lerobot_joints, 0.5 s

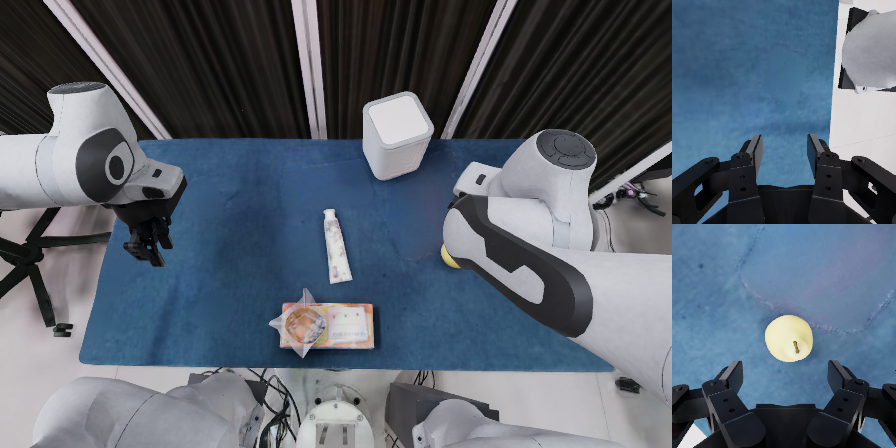R joints 8 -15 -7 -157 -3 142 -103, 387 -245 156, 0 1 -100, 87 -49 0, 75. L joints -9 -15 29 -148 13 109 50, 287 380 186, -43 -4 -90, -90 -9 43, 40. Camera 116 -1 863, 36 6 -93, 10 -99 -2
{"right_j1.pos": 7.7, "right_j2.pos": -14.9, "right_j3.pos": -7.1, "right_j4.pos": -157.0, "right_j5.pos": -2.5, "right_j6.pos": 142.4, "right_j7.pos": -103.2, "right_grip.pos": 89, "left_j1.pos": -9.1, "left_j2.pos": -14.8, "left_j3.pos": 29.2, "left_j4.pos": -147.6, "left_j5.pos": 13.0, "left_j6.pos": 108.6, "left_j7.pos": 49.7, "left_grip.pos": 47}

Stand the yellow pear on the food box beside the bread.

{"right_j1.pos": 7.6, "right_j2.pos": -11.1, "right_j3.pos": -7.6, "right_j4.pos": -156.8, "right_j5.pos": -2.8, "right_j6.pos": 145.9, "right_j7.pos": -103.8, "right_grip.pos": 89, "left_j1.pos": -9.1, "left_j2.pos": -14.8, "left_j3.pos": 29.2, "left_j4.pos": -147.6, "left_j5.pos": 13.0, "left_j6.pos": 108.6, "left_j7.pos": 49.7, "left_grip.pos": 47}
